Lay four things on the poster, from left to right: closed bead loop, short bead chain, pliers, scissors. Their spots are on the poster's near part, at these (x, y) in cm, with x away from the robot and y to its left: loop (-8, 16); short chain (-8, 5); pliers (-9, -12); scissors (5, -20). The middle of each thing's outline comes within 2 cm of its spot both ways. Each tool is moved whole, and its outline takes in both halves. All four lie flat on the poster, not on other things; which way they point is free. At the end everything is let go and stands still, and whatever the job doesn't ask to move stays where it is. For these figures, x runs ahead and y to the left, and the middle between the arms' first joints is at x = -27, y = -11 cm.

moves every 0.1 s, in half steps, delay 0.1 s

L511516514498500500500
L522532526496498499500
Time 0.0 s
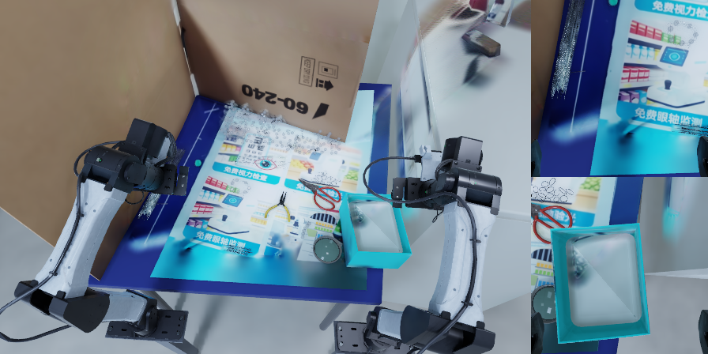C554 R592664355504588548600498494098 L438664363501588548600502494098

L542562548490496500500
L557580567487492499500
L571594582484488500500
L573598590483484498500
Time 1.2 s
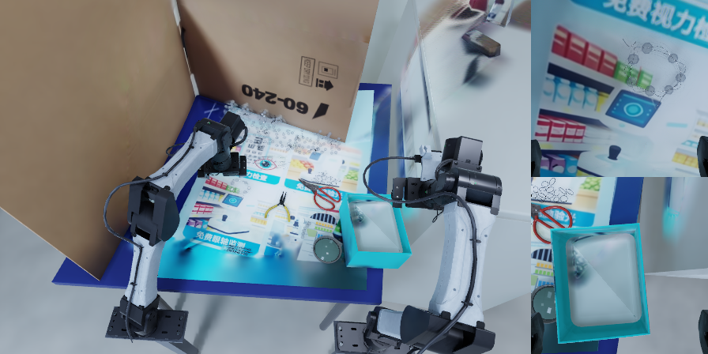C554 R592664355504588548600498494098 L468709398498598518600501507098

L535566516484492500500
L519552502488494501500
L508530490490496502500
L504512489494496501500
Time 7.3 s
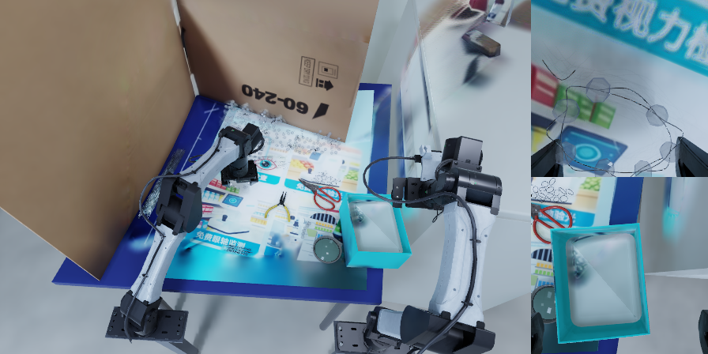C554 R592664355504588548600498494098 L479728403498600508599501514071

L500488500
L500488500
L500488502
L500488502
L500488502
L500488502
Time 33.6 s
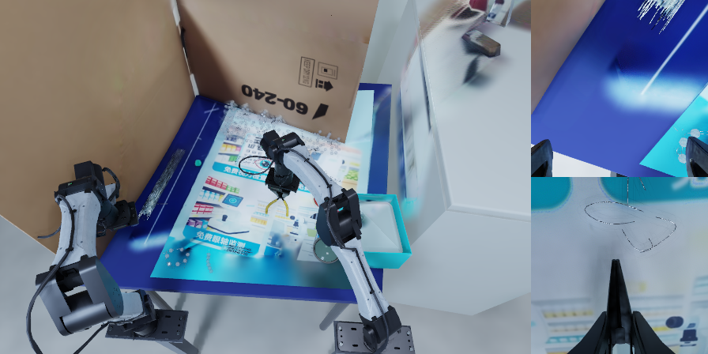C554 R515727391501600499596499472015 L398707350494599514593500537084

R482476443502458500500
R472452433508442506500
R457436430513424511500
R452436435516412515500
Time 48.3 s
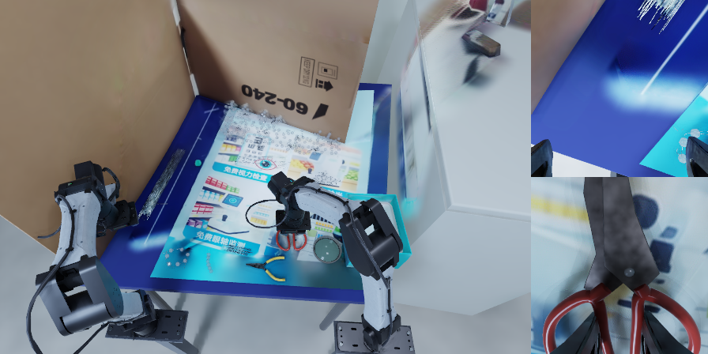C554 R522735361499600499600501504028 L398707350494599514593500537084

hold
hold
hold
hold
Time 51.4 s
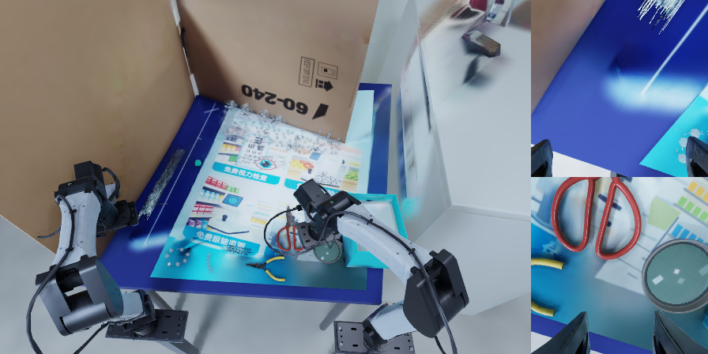C554 R534712345491599513595504531042 L398707350494599514593500537084

hold
hold
hold
hold
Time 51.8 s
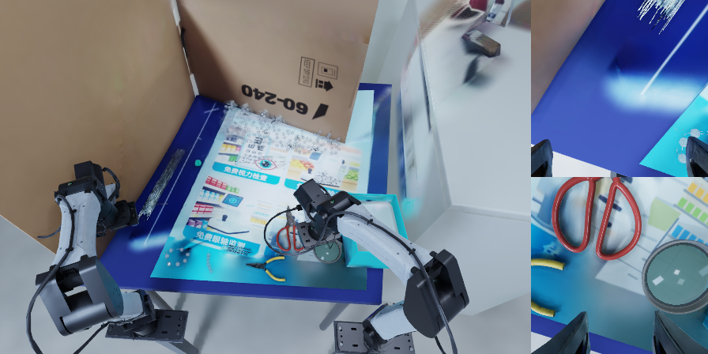C554 R534712345491599514595504531042 L398707350494599514593500537084

hold
hold
hold
hold
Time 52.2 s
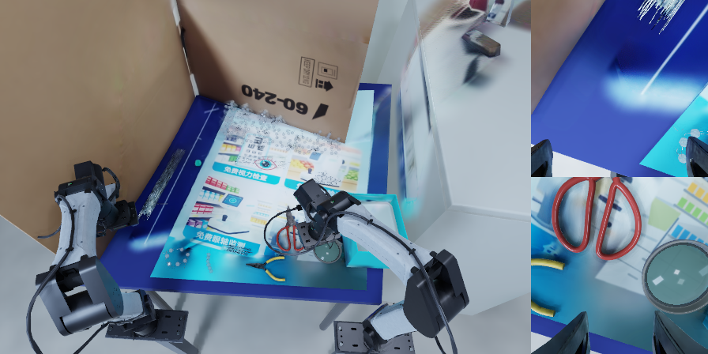C554 R534712345491599514595504531042 L398707350494599514593500537084

hold
hold
hold
hold
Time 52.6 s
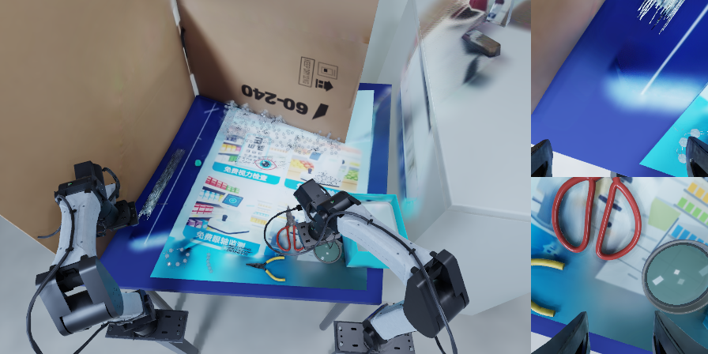C554 R534712345491599514595504531042 L398707350494599514593500537084

done
